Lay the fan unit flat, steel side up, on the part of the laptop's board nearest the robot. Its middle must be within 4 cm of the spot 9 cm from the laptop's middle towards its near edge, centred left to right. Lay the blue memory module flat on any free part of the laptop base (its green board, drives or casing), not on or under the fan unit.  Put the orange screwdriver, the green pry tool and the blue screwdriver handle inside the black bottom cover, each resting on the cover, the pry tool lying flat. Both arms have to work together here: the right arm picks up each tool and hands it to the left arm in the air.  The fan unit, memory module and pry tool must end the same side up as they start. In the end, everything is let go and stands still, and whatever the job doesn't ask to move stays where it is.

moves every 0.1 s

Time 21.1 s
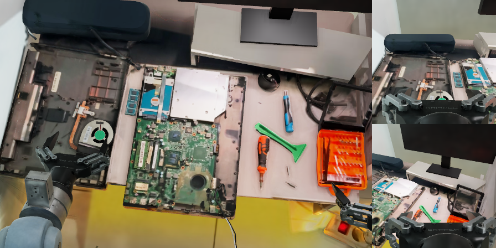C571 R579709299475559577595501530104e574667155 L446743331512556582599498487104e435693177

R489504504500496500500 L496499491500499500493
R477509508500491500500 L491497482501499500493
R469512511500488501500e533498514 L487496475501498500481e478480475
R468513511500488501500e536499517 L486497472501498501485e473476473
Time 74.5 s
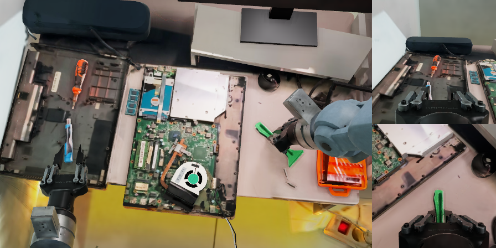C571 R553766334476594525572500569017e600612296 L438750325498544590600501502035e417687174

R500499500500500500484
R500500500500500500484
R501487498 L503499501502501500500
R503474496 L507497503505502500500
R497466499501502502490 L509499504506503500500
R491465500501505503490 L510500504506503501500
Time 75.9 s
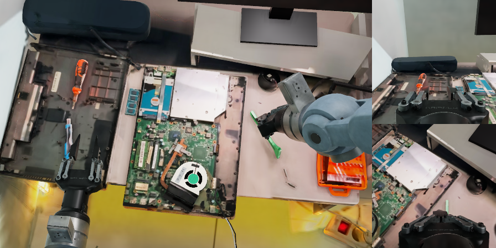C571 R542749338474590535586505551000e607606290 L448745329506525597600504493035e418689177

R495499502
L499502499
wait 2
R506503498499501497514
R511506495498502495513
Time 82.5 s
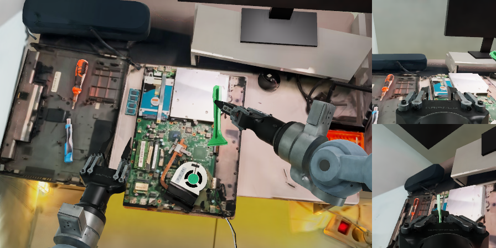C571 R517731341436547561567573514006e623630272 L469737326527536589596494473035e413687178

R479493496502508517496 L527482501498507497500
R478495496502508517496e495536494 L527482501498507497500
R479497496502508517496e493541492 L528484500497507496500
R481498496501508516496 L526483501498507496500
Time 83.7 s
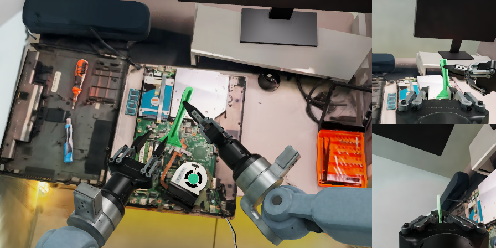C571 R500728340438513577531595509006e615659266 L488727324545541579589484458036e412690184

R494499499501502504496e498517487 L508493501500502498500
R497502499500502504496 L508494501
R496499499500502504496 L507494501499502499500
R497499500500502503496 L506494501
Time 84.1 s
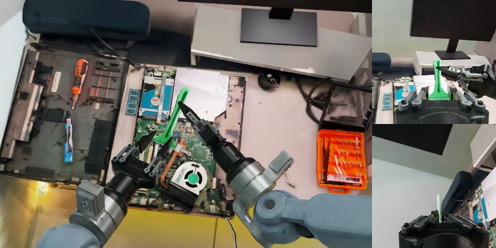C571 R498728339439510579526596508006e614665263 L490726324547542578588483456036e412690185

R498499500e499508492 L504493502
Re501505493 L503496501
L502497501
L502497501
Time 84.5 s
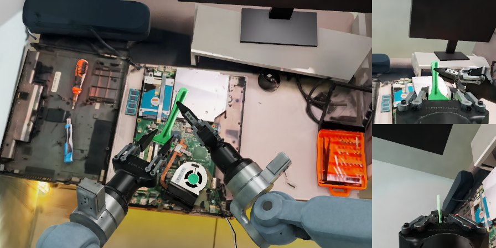C571 R498728340440509579525597508006e614666261 L491726324547542578588483456036e412691185

L501498500
hold
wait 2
L501502504
L501504508
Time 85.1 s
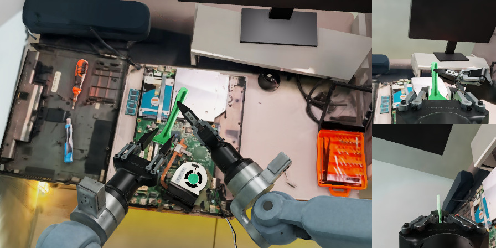C571 R498728340440509579525596508006e614666261 L491725325547541578588483456036e412691186

L502508512
L503509511
L503509510
L502506507
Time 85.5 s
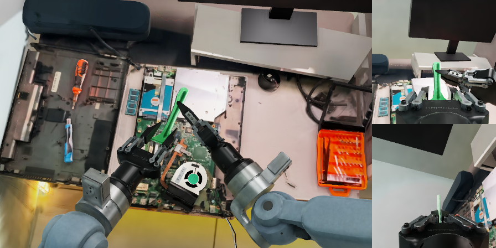C571 R498728340440509579525596508006e614666261 L492728329547541578588482456036e414693190

L502505505
L503504505
L503505506
L502505506
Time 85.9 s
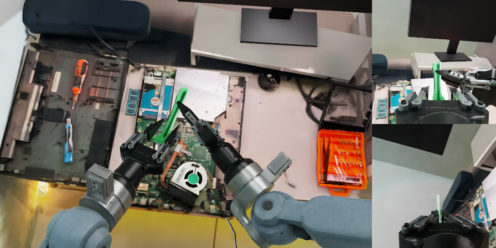C571 R498728340440509579525596508006e614666261 L494729331547541578588482456036e415695192

L502505504
L502504504
L501503503500500500464e497501505
L500502502500500500464e496500504
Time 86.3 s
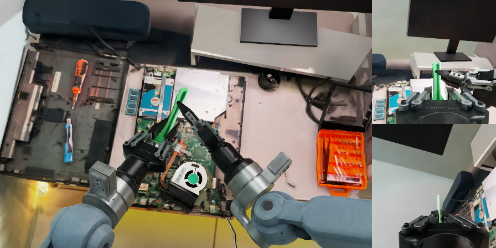C571 R498728340440509579525596508006e614666261 L494730333548541578588482456021e416695193

L499502501500500500475
L500502499500500500484
L500502499500500500484
L500502499500500500484
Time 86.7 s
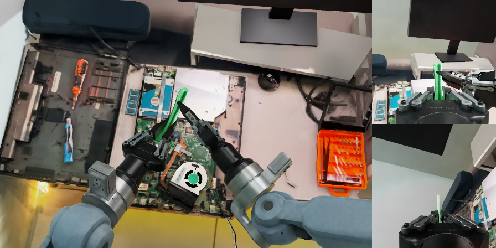C571 R498728340440509579525596508006e614666261 L494730333548541578588482456017e415695194

L500502499
L500502499
L500502499
L500502499
L500502499
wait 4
R500500500500500500528
R500500500500500500528
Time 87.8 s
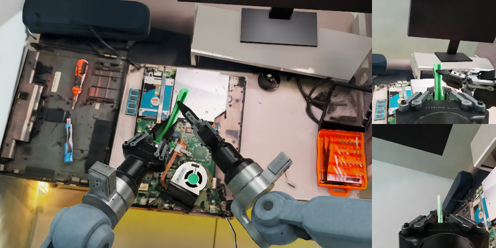C571 R498728340440509579525596508018e614666261 L494731332548541578588482456017e415695193

R500500500501500500522
R500500500500500500507 L499498501
L499498501
L499498501
L500498501
R508500490 L500498501
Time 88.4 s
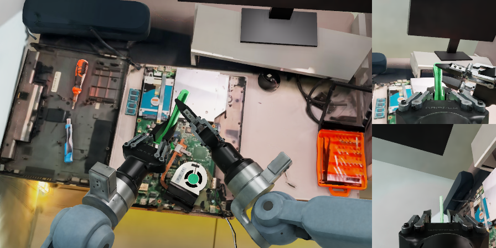C571 R498727339440508579525596509032e614666261 L494731332548541578588482456017e415695193

R517499480 L500498501
R515504482502494494500 L488503501499498502490
R506508491505488488500e514486494 L477508501498495503490
R501506505506489488507e508490498 L467511501498493504490
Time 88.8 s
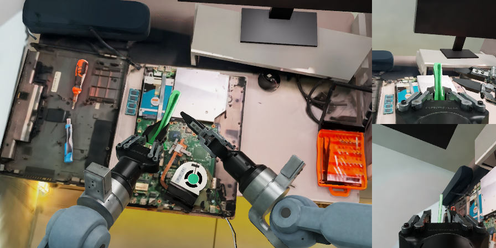C571 R501729334432512572533593516033e619661258 L489733332543544579590484460017e414694192

R501507510504492490507 L466513500498493504490
R497506510503492491505 L465514500497493504490
R498506510504492491505 L465514500497492503490
R497508509504491490500 L464515500497492504490
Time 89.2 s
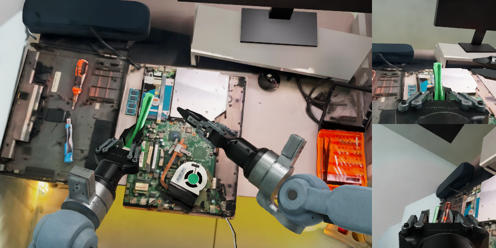C571 R500731337425518564543587525040e619658262 L475739333533549581594488469017e413693189

R496508509504492490500 L464516499497493504490
R495506510504492491505e497496508 L464515499497493504490
R493508507504491491500e497498507 L463516499497492504490
R495507510504492491500 L465515499498492504490
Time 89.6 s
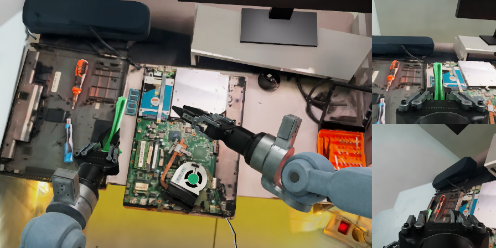C571 R498734340421526555551579535045e618655266 L461744333522553582598493479017e413692187

R494506509504492491505 L466519499497492504490
R493507508504491491500 L468522499497492504490
R493508507504491491500 L470523500497492504490
R493508508504491490505 L479529500497493504490
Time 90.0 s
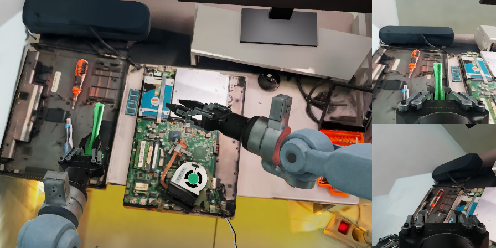C571 R495737343418534546555570546049e616653271 L449753333510557582599498490017e415692186

R492510507504489489500 L487534500498493504490
R493507506504492492500 L494527500498495502490
R493507508505491491500 L499519500
R491513505505488487500 L498512503
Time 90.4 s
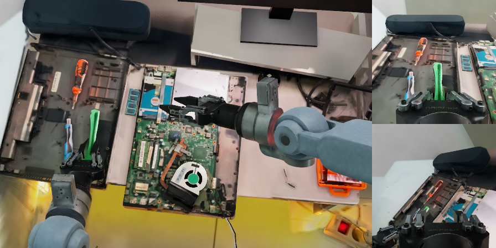C571 R492740345418544536557559558052e612650277 L446763332504559581600501495017e419694187

R488509510506488486507 L499510501
R489510509506487486507e483496518 L500507501
R489511507506487487508e481497518 L501502502
R489510509505488487505 L501500502
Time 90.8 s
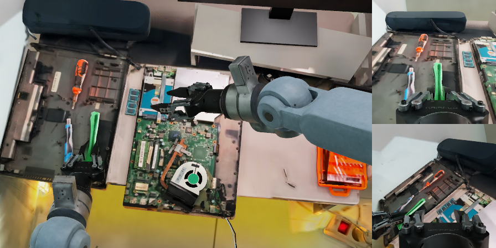C571 R488744348423559524555542572060e605648286 L446766332503559580600501495017e419695188

R488510507505487486506 L501499502501500500518
R488510508506486487505 L501499502501500500518e495499502
R489511507506487487506 L501490499500500500515e494497499
R490512508506487486505e472495518 L499481497500500500505
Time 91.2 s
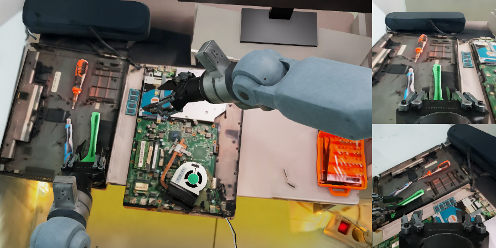C571 R483748351432572514546526585067e594644295 L447764332504559580600501495033e417694187

R490510507506487487506e472495516 L500470492501500499512
R489508508505489489505 L498467486501499500512
R494507506503493492500 L499474488501499500508
R495507505503493492505 L500477487500500500518
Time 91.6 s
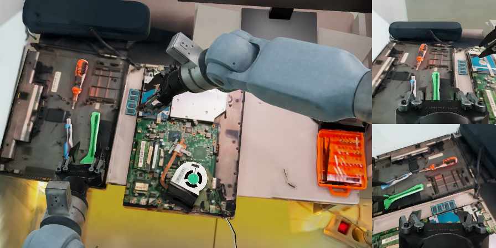C571 R479751353442581509536515592072e584642301 L447753327504559581600501495046e415690182

R496509504504492491500 L498478485500500500517
R492506504504492492500 L499478487501500500512
R497505503502495495500 L499486491
R498506504502495494500 L499488492500499500510
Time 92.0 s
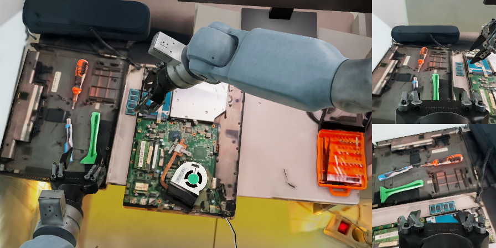C571 R476753354449586507528509596075e576639305 L447746322504559581600501494061e413686177

R497507505503494493500e477491508 L498489492500499500510
R493505503503494494500 L499490494500500499508e492493495
R497505504502495495500 L498492495e491494497
R499505503501496496500 L498492496
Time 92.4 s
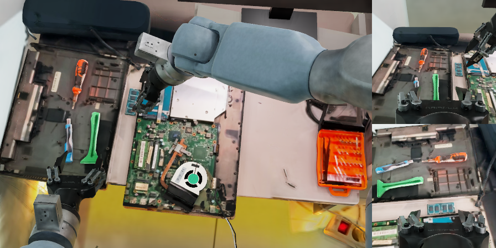C571 R474755355455589506521504598075e568637307 L446743319504559581600500494069e411684175

R499503503501498497500 L499495497
R499503503502498497506 L498498500
R498504502502496496506 L498499501
R497504502502495495500 L498499501
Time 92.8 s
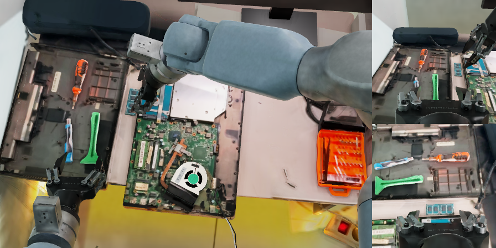C571 R473756356459591506517501599080e564636308 L447743319505559581600500494069e411683174

R497504503502496495500 L498499501e492498504
R499503503501498497500 L498499501e492498504
R501502502 L500498502
R502501502 L500498501
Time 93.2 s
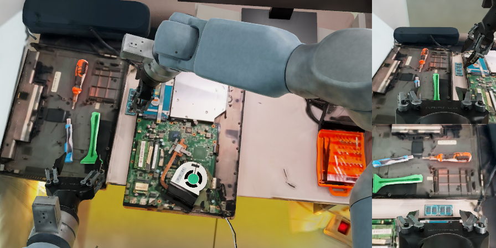C571 R472757357462592505514500599081e561636309 L446743319504559580600500494069e409683175

L500498501
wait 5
R498502500
R496503500
R495504499
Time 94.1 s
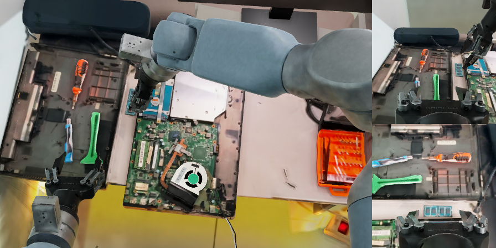C571 R471757357463593506514500599081e559636309 L446742319504559581600500495069e409683175

R496505499
R497504499
R497504499
R496505500
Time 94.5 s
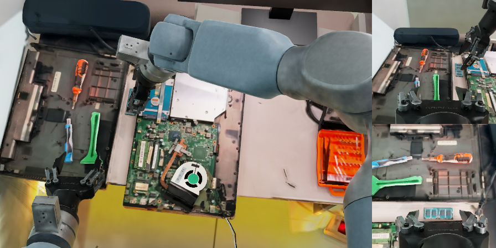C571 R470759357463593506514500599081e558637309 L446742319504559581600500495069e409683175

R496506499
R497506499
R499507500
R499507500
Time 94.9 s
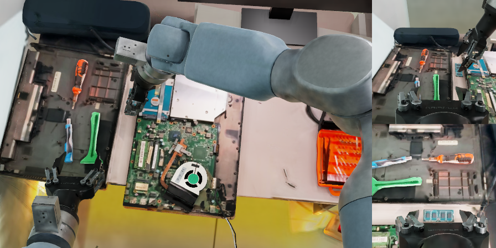C571 R469761358463593506514500599081e556639308 L446742319504559581600500495069e409683175

R500508499
R499507499
R500506499
R500506499e502509498
